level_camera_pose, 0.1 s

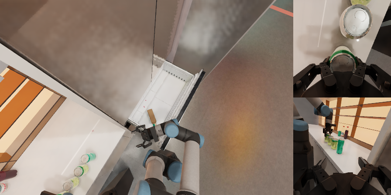R -83 983 19, -93 19 -32, -36 -21 91, 85. L -569 1081 -353, 1 100 -1, 96 -1 -27, 62. Camera 1432, 0 95 30, 100 0 0
R479746255407519468464479591085 L358770162501600499596499473062

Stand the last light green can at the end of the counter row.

R480746256407520469465480591085 L358770162501600499596499473048
